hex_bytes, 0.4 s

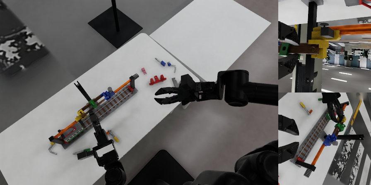R 90 782 307, -81 57 13, 16 1 99, 16. L -250 871 254, -43 3 90, 0 -100 3, 18. Camera 1053, 0 92 39, 100 0 0

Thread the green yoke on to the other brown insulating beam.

800800800800800800CD480081E80D84B7DC7EAFFF
